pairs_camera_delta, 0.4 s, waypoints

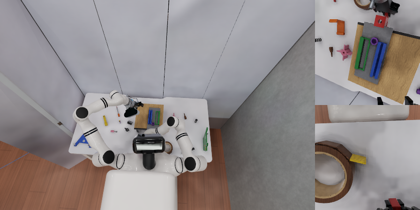R -41 289 1449, 1 25 97, -100 -6 3, 14. L -138 13 1296, 31 18 93, -91 33 24, 41. Camera 1465, 0 -48 -88

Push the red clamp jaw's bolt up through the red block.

R: position x=-4 y=-2 z=-3 rotation rx=+0.0 ry=+0.0 rz=-0.1 grip=-14 | L: position x=+0 y=+0 z=+0 rotation rx=-0.1 ry=+0.0 rz=+0.1 grip=+1
